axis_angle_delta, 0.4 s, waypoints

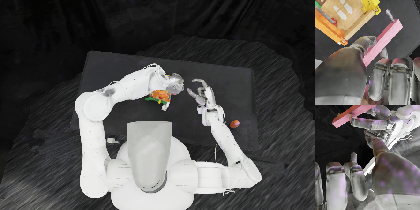R 460 -197 301, 48 88 3, -86 47 -19, 40, tips -48 -71 200, -46 -120 200, -24 -78 98, -3 -82 92, 18 -87 80. L 481 -120 267, 54 -20 -82, -20 -97 10, 17, tips -42 80 194, -43 106 195, -25 75 101, -5 78 96, 15 80 86. Camera 42 -27 1288, 30 1 -96, 2 -100 -1

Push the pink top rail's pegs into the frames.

right position: 0.0 0.0 0.0; gripper: 4.3; thumb: 0.0 0.0 0.0; index: 0.0 0.1 0.0; ring: 0.0 0.0 0.0
left position: -0.1 0.1 -2.4; rotation: 0.42 -0.76 -0.49 5.7; gripper: 0.0; thumb: 0.0 0.0 0.0; little: 0.0 0.0 0.0
